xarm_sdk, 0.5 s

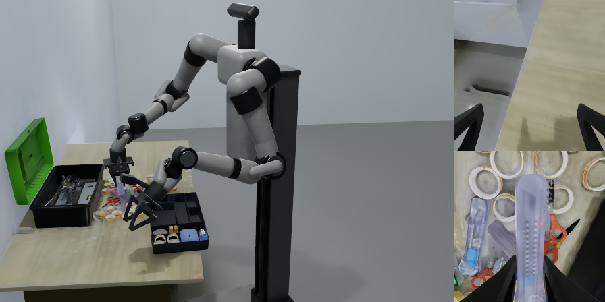R 461 -155 86, 1 0 -100, 100 -9 1, 25. L 512 271 148, 74 11 -67, -2 -98 -18, 89. Base. Camera 749 1573 836, -36 -87 -34, -92 38 0
right.set_servo_cartesian([461.4, -154.6, 85.6, 179.2, -0.2, 84.8])
right.set_gripper_position(232)
left.set_servo_cartesian([512.0, 270.9, 147.6, -165.2, -46.4, -11.9])
left.set_gripper_position(841)
base.move(0.0, 0.0, 0.0)

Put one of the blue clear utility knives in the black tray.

right.set_servo_cartesian([464.2, -154.9, 100.7, 178.8, -0.1, 85.1])
right.set_gripper_position(0)
left.set_servo_cartesian([512.1, 270.8, 147.6, -165.1, -46.5, -11.9])
base.move(-0.1, 0.0, 0.0)
